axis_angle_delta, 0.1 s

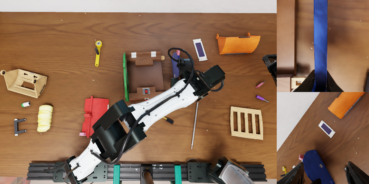R 314 -344 305, 75 7 -66, -47 -64 -60, 48. L 335 -130 93, 49 2 -87, 4 -100 0, 8. Camera 63 34 786, 32 0 -95, 1 -100 0

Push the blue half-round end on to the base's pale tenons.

right position: -3.4 -2.4 -2.0; rotation: -0.98 0.05 -0.17 15.2; gripper: 4.8
left position: 0.4 0.7 0.2; rotation: 0.29 -0.26 0.92 1.5; gripper: 0.0
